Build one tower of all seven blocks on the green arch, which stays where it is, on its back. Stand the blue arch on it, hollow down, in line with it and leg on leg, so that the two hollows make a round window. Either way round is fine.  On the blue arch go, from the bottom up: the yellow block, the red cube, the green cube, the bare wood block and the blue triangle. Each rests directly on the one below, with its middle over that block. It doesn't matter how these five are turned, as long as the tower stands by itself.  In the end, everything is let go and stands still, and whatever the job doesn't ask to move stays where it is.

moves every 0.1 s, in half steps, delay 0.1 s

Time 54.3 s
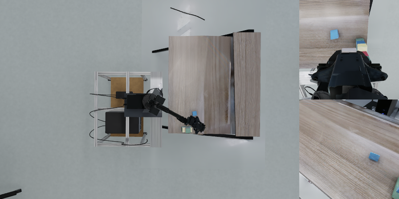C588 R554955214500600500502500600029

R472480467500498497490
R474486471498494499490
R476488475
R480488480501498498490
R485496487
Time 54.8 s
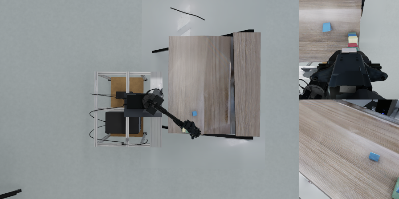C588 R549952207501600499499501600029

R489502492500498500490
R492506494
R495506494500496497490
R493506493
R497502493
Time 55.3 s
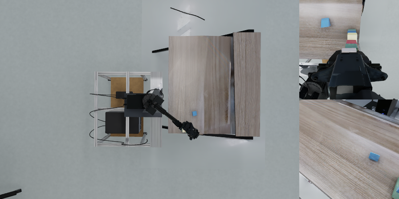C588 R546955206499600501497499600029

R498498496
R500494497
R500494497
R501494496
R501494496
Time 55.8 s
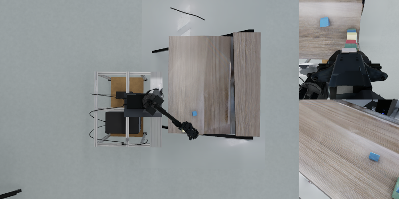C588 R546956206499600501497499600029

R500494497
R501494498
hold
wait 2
R497506498
R492514494502500501490
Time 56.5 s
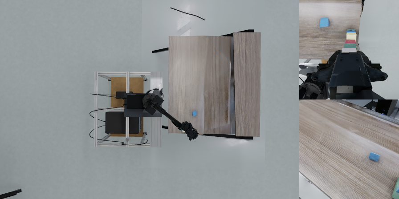C588 R546955206500600500497500600029

R493516495
R497516498
R500512500
R500510500
R499508502
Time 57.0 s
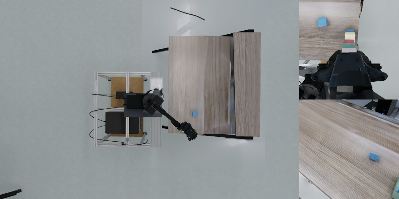C588 R545957205501600500497500600029

R499506502
R499506502502500501516
R499506502502500501516
R500506500500500503512
R500502500
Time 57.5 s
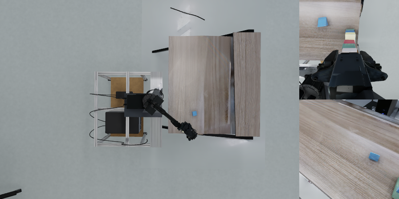C588 R545958205501600501497499600043

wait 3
R500480500500500500508
R500458500500498500508
R506458516
R515464530500496500500
R523480551500494503500
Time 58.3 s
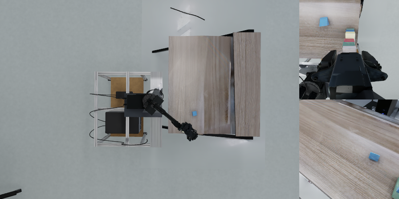C588 R546953206500600501496499600051

R531488567499492502500
R534496576499490502500
R531504574500490500500
R530510568500490500500
R523534553499490502500
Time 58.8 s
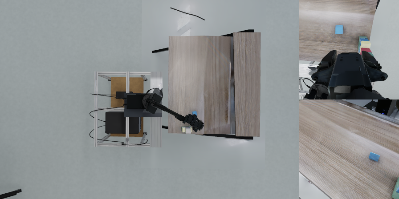C588 R553952220500600501491499600051

R518556540499490502500
R509552529500494503500
R504558518
R503568512499496502500
R501578513499494504500
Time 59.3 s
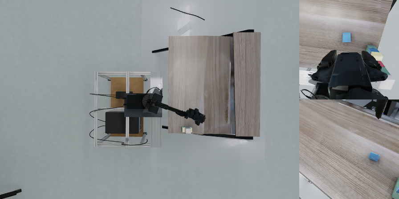C588 R557963227502600500486500599051

R501550508
R498542506
R502544504499496502500
R498546503
R498538503
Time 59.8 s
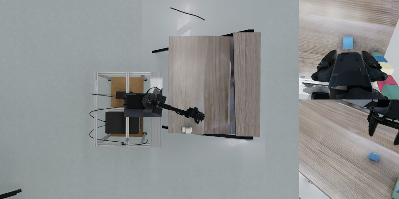C588 R558975228501600501484500599051

R498530503499496502500
R498518503
R498516503
R500516500
R499518502
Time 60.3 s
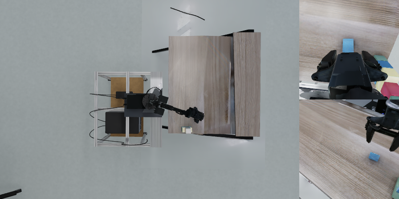C588 R558980229501600500484500599051

R499520502499496502500
R499518502
R499518502
R499512502
R499506502
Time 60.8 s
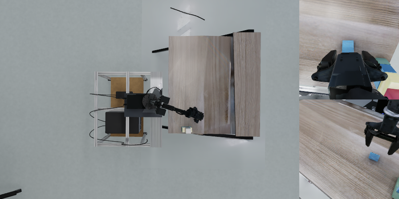C588 R558984229501600500484500599051

hold
hold
hold
hold
hold
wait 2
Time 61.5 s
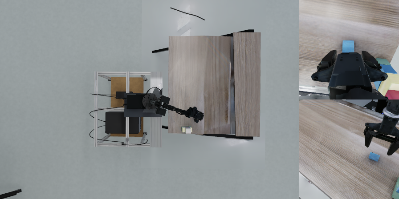C588 R558984229501600500483500599051

R498512503
R497522505
R497530505
R498528503
R499524502
R499518502
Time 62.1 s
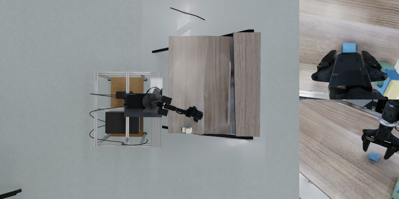C588 R557990229501600500482500598051

R500516500
R498512499
R499512502
R499514502
R498514499
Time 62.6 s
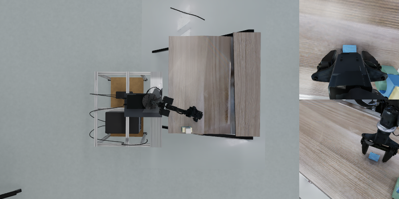C588 R558993229501600500482501598051

R497510500500502503462
R500504500502504501462
R500500500500502500476
R500500500500502500485
R500500500500502500485
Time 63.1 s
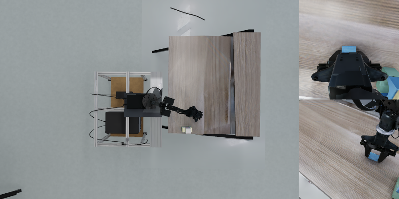C588 R557995230500600500482500598029

R500500500500502500485
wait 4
R500476500
R501452498500502500490
R501422496500504500490
R499394494500506497490
R501382488499508494490
R499382484498506496490
R494382474498508496490
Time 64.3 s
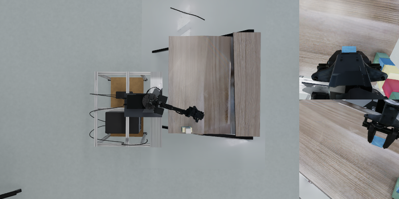C588 R556976230497600501483499598029

R487384466498508496490
R480402456500508497490
R477414447500510497490
R469442436498510499490
R469462436498508499490
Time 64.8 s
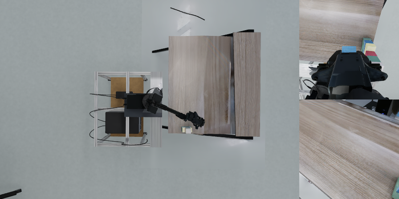C588 R553953221499600501489499599029

R467474442500508500490
R479484468
R481492472
R481496472502504501490
R481496472
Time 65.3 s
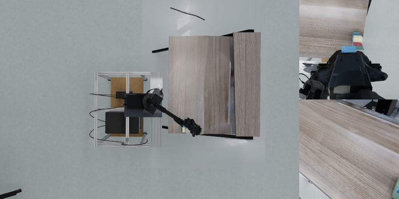C588 R549950211500600500492500600029

R483498476
R489496485
R491500491500504500490
R493506493
R493510493
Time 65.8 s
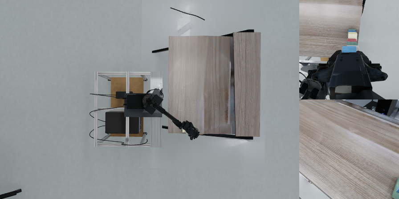C588 R546949207500600500494500600029

R493510493
R496512492500502500490
R496508495
R497504498
R498500496
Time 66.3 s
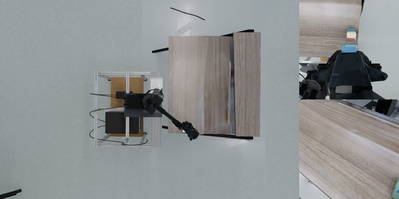C588 R546951206500600500495500600029

R498500496
R497500498
hold
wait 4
R497504498501502496490
R494508498502502494490
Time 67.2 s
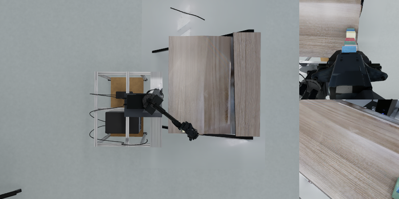C588 R546951206500600500496500600029

R493510500
R499508502
R502502504
R500502503
R500502503
